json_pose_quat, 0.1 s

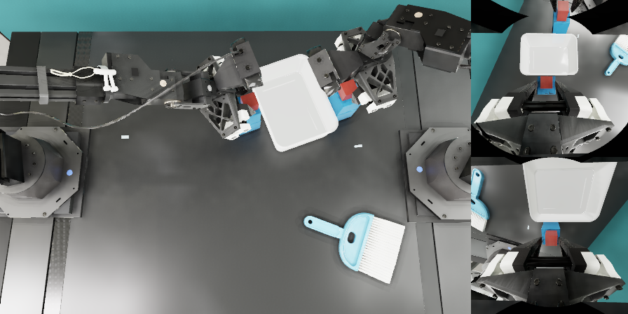R 148 -216 126, -4 7 -100, 94 35 -1, 43. L 123 -7 121, 21 -58 -78, -94 -34 0, 43. Camera -161 0 815, 24 2 -97, 1 -100 -2
{"right": {"position": [0.148, -0.216, 0.126], "rotation": [0.035, -0.572, -0.820, -0.016], "gripper": 0.043}, "left": {"position": [0.123, -0.007, 0.121], "rotation": [0.189, 0.774, -0.541, 0.269], "gripper": 0.043}}

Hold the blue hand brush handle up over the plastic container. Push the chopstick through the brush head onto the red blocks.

{"right": {"position": [0.149, -0.222, 0.155], "rotation": [0.036, -0.577, -0.814, -0.046], "gripper": 0.044}, "left": {"position": [0.124, 0.008, 0.161], "rotation": [0.193, 0.761, -0.551, 0.283], "gripper": 0.044}}
